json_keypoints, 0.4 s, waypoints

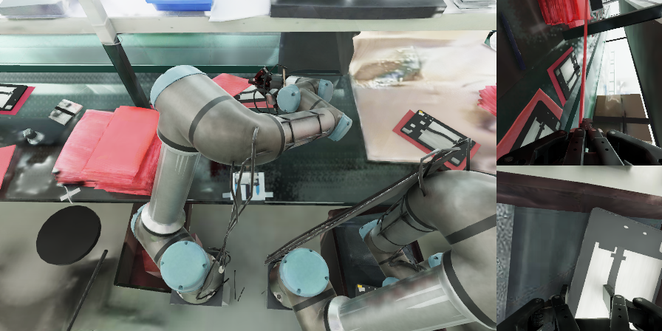R -17 -516 -126, -16 4 -99, -98 -12 15, 53. L 684 4 191, 54 76 -36, 28 25 93, 3. Camera -117 -23 930, 50 3 -87, 4 -100 -1
{"right": {"points": [1.3, -520.2, -7.3, 18.5, -511.6, -131.2, -53.2, -520.3, -120.2]}, "left": {"points": [619.7, -86.9, 235.3, 687.3, 7.1, 202.0, 681.0, 1.5, 181.0]}}

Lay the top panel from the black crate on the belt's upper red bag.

{"right": {"points": [1.5, -542.8, -0.9, 15.7, -512.1, -121.7, -55.8, -522.0, -110.5]}, "left": {"points": [650.9, -146.8, 219.9, 745.7, -89.8, 172.3, 736.9, -93.3, 154.7]}}
